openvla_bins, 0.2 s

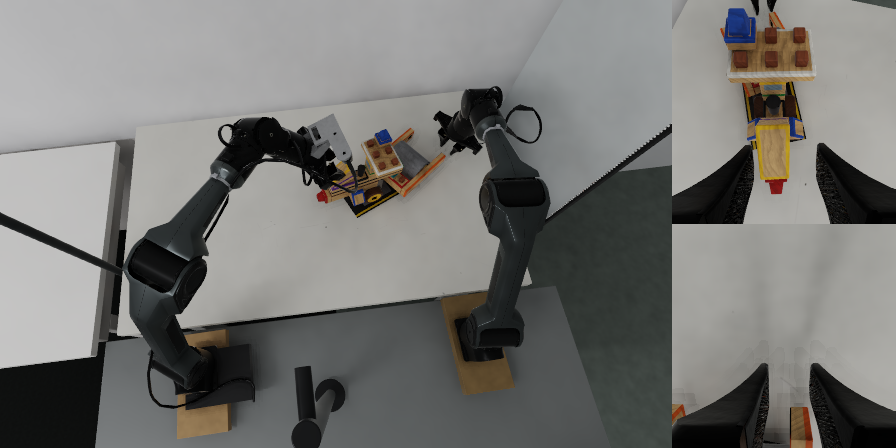R 308 -211 1012, -1 31 95, 68 70 -22, 33. L -6 -124 800, 57 12 81, 36 85 -38, 49. Camera 908, -2 -37 -93

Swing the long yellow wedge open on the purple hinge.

128 128 128 128 128 128 91 128 129 128 129 127 128 135
